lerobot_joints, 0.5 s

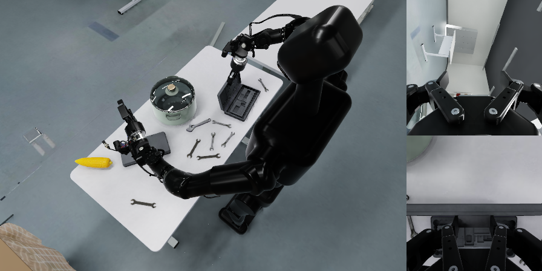R joints 89 -36 -20 69 -45 50 -20, 440 -271 145, 18 4 -98, 22 -98 0, 49. L joints -49 21 -34 -37 17 -22 -28, 633 261 287, 92 -36 12, -5 18 98, 87. Camera -53 507 1113, 34 -37 -86, -75 -66 -1
{"right_j1.pos": 89.2, "right_j2.pos": -36.5, "right_j3.pos": -20.4, "right_j4.pos": 68.5, "right_j5.pos": -44.7, "right_j6.pos": 49.8, "right_j7.pos": -19.6, "right_grip.pos": 56, "left_j1.pos": -49.1, "left_j2.pos": 21.4, "left_j3.pos": -33.6, "left_j4.pos": -36.5, "left_j5.pos": 17.2, "left_j6.pos": -22.1, "left_j7.pos": -27.8, "left_grip.pos": 100}

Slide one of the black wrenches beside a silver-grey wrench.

{"right_j1.pos": 90.0, "right_j2.pos": -34.3, "right_j3.pos": -22.7, "right_j4.pos": 66.0, "right_j5.pos": -44.3, "right_j6.pos": 49.5, "right_j7.pos": -17.5, "right_grip.pos": 76, "left_j1.pos": -49.1, "left_j2.pos": 21.4, "left_j3.pos": -33.6, "left_j4.pos": -36.5, "left_j5.pos": 17.2, "left_j6.pos": -22.1, "left_j7.pos": -27.8, "left_grip.pos": 100}
